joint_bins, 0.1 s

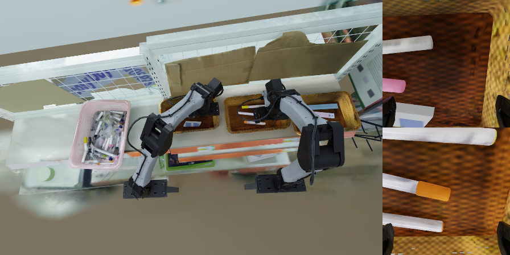R joints 4 97 60 -50 1 1, 298 -290 44, 5 -1 -100, 6 -100 2, 98. L joints -42 133 112 -67 -3 -44, 345 11 41, 6 3 -100, 3 -100 -3, 98. Camera -24 -4 957, 31 8 -95, -4 -99 -10

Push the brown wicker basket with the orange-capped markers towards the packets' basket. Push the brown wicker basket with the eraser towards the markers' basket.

134 123 123 128 128 134 255 126 133 136 126 128 126 255
